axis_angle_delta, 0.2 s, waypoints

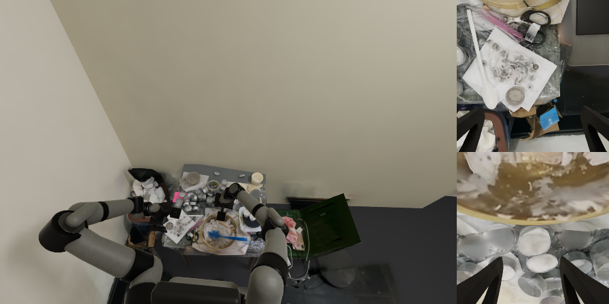R 512 -30 51, 16 -2 -99, 11 99 0, 53. L 350 232 155, -1 -30 -95, -100 5 -1, 89. Camera -68 -53 1177, 65 2 -76, 6 -100 3

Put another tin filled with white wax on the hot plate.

right position: 0.0 0.3 0.0; rotation: 0.44 -0.40 0.80 0.4; gripper: 5.4
left position: 0.0 0.0 0.0; rotation: 0.80 -0.55 -0.24 0.1; gripper: 9.0
